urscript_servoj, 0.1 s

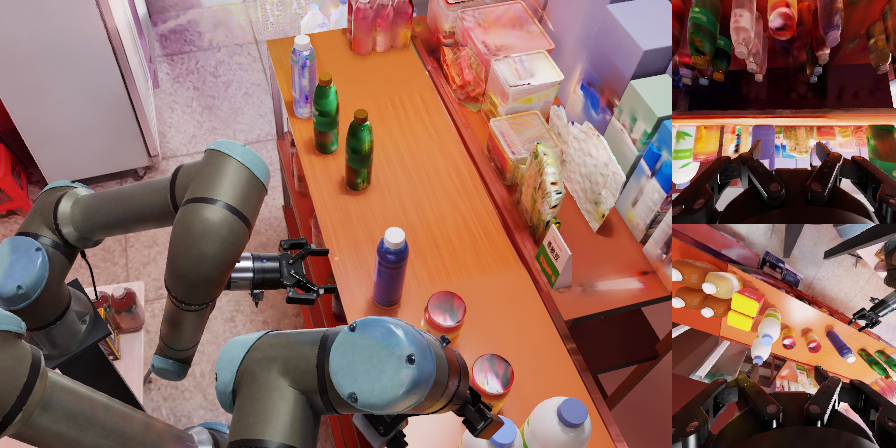R joints 45 -126 110 -96 -70 -40, 381 -365 805, 49 2 -87, 0 100 2, 88. L joints 39 -28 136 -274 -68 -5, 508 49 419, 86 -46 -23, 47 88 0, 87. Camera 79 -512 1539, 37 47 -80, 79 -62 0
servoj([0.7880, -2.1976, 1.9267, -1.6777, -1.2147, -0.7030]) # right
rq_move(0) # right
servoj([0.6819, -0.4931, 2.3702, -4.7778, -1.1939, -0.0865]) # left
rq_move(1) # left

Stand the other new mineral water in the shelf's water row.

servoj([0.6775, -0.5144, 2.3584, -4.7537, -1.2234, -0.0733]) # left
rq_move(0) # left
